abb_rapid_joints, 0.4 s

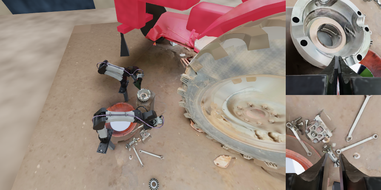R joints 21 98 76 -38 5 4, 377 -191 421, 50 10 -86, 25 -97 4, 15. L joints 12 39 11 -1 54 -4, 218 227 416, 68 -68 -28, -54 -72 44, 0. Camera 375 -549 1354, -10 59 -80, 99 16 0
T_ROB_R: MoveAbsJ [21.0,98.2,76.0,-37.6,5.1,4.2], vmax, fine, tool0;
T_ROB_R: g_MoveTo 14.7;
T_ROB_L: MoveAbsJ [12.1,38.7,11.1,-1.0,53.9,-3.7], vmax, fine, tool0;
T_ROB_L: g_MoveTo 0.0;

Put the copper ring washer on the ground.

T_ROB_R: MoveAbsJ [28.7,98.3,81.9,-41.8,3.5,4.1], vmax, fine, tool0;
T_ROB_R: g_MoveTo 14.0;
T_ROB_L: MoveAbsJ [11.9,39.2,10.7,-4.8,51.6,-2.6], vmax, fine, tool0;
